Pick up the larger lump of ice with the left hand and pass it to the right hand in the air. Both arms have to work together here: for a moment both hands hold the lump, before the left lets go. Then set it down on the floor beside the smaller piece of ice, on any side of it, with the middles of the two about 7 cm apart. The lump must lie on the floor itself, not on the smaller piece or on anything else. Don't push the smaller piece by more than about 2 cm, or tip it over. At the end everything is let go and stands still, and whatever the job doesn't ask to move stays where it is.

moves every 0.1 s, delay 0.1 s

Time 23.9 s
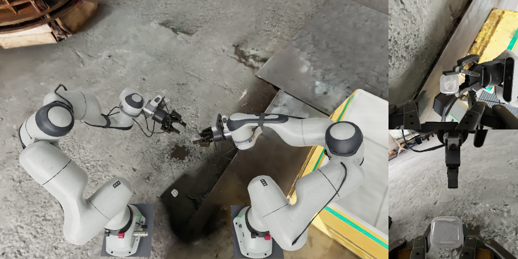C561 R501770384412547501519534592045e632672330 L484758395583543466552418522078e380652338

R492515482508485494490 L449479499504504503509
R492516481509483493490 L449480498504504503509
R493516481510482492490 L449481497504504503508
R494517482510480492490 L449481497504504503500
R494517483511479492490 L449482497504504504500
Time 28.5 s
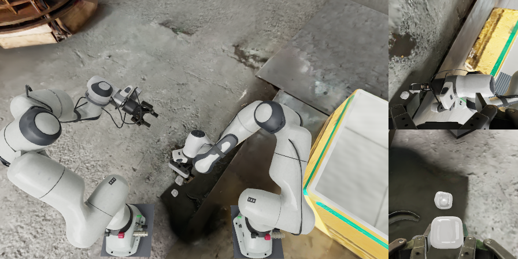C561 R480810337470586459419500559045e581672358 L452745397581547465555419518087e378642325

R502499500
R503499500
R503499500
R502499500
R502499500
R502499499
R502499499
R502499499
R502499499
R502499500
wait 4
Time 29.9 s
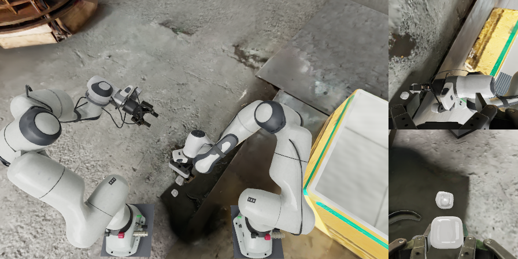C561 R481810337470586459419500559045e581672358 L452745397581547465555419518087e378642325

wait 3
R499505500
R500510500
R500516500
R499522500e506529508
R497526499e508537510
R493529499
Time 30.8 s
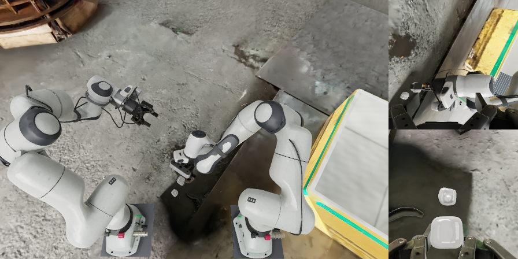C561 R483812337472588461419500558045e582673358 L452745398581547465555419518087e378642325

R491527500
R491525502e516547509
R491520502e515541507
R491515502
R489510502498501502490
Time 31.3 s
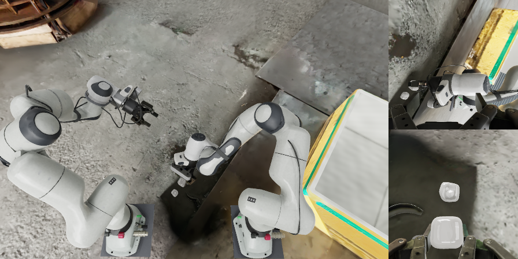C561 R484817336472588461419501558045e583679360 L452745398581547465555419518087e378642325

R489508502
R489506502499500502528
R490506501499500502528
R491507500498500502528
R493506498498500502522
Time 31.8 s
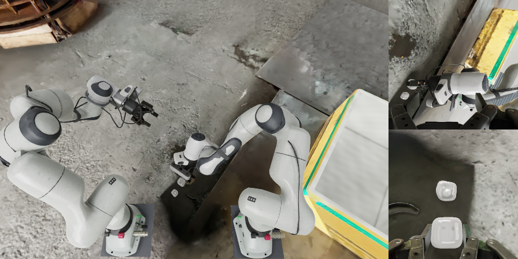C561 R482818338472588461419500558063e585682360 L452745398581547465555419518087e378642325

R495505497498500501510
R498503497
hold
R502498500
R503497501
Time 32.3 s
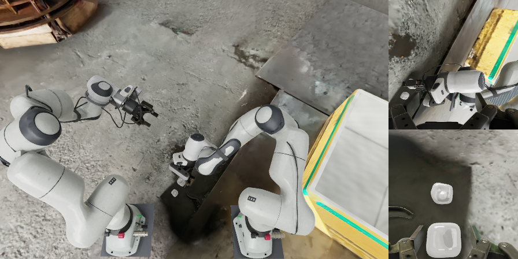C561 R480820337470586459419500559072e586687361 L452745398581547465555419518087e378642325

R503497501
R503498500
R504499500
R505493502
R506488504
R509472509501499500513e529491493
R513459512501499500513e540486489
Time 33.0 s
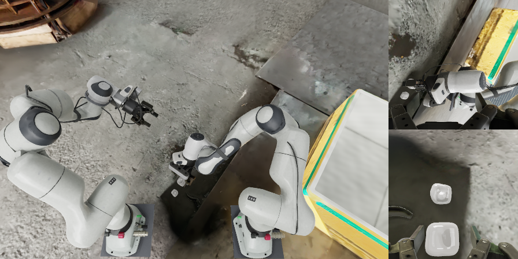C561 R480818338471586459419500559073e589686360 L452745397581547465555418518087e378642325

R517446514501500500515
R518441512
R520440509
R520441505e534465478
R517449500e525469481
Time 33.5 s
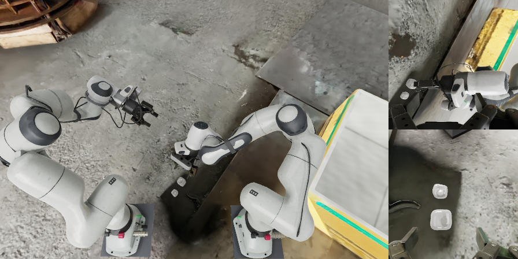C561 R484798347469587462420498559088e602680355 L452745397581547465555418518087e378642325

R514457497498498498500
R509474492497499499500
R506487489497499499500
R503495487497499499500
R502497486497499499500
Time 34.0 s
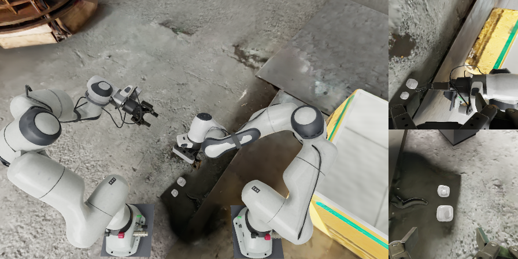C561 R487788349470588462419498559088e609675350 L452745397581547465555418518087e378642325

R502497488497499499500
R502497488497499499500
R502498491
R502499495
hold
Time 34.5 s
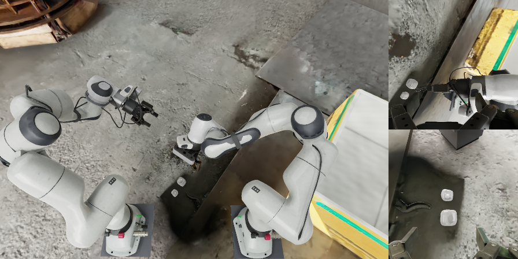C561 R488787346470586459419500558088e609674350 L452745397581547465555418518087e378642325

hold
R497500501
R496500501
R496500501
R497501501
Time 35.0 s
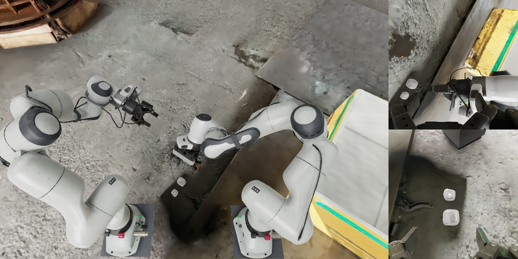C561 R488787346472587460418500558088e608672350 L452745397581547465555418518087e378642325

R498501502
R499501502
R499501501
hold
hold
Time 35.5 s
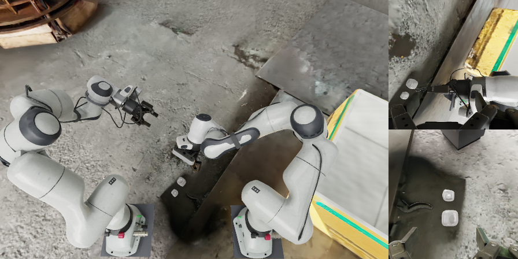C561 R488787346471587460419500558088e608672350 L452745397581547465555418518087e378642325

hold
hold
hold
hold
hold
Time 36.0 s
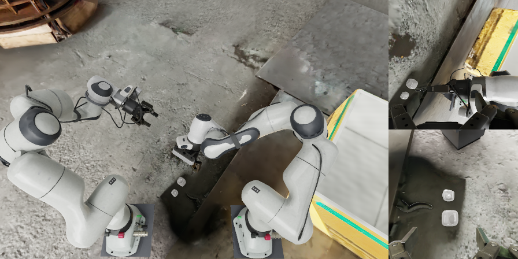C561 R488787346471587460419500558088e608672350 L452745397581547465555418518087e378642325

hold
hold
hold
hold
hold
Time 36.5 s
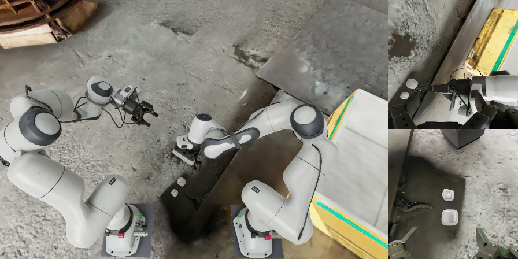C561 R488787346471587460419500558088e608672350 L452745397581547465555418518087e378642325

done
